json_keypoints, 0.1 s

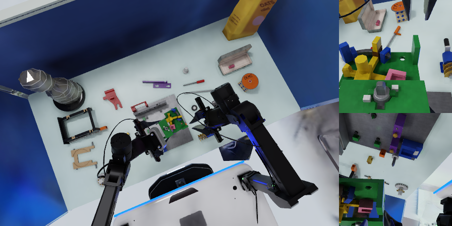R 316 -140 234, 9 61 -79, -97 -13 -21, 19. L 342 -29 212, 21 -88 -44, -97 -12 -21, 68. Camera 284 -35 968, 14 -6 -99, -37 -93 0
{"right": {"points": [304.6, -213.9, 328.7, 334.3, -138.0, 238.6, 296.8, -142.9, 230.4]}, "left": {"points": [316.8, 75.7, 264.7, 299.0, -34.8, 203.0, 384.3, -23.9, 221.7]}}

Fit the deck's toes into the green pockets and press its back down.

{"right": {"points": [306.6, -201.8, 315.9, 337.6, -125.9, 226.0, 299.2, -130.7, 217.5]}, "left": {"points": [317.1, 75.7, 265.0, 319.1, -32.2, 207.6, 364.3, -26.5, 217.4]}}
